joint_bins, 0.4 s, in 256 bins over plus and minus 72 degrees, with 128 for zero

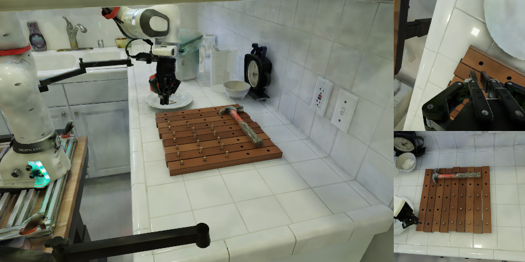R joints 13 0 8 -134 -13 121 92, 426 124 81, -15 -24 -96, 88 42 -24, 15. Camera 344 -796 500, 19 83 -52, 97 -23 0

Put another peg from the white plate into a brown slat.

126 137 128 140 150 120 96 42
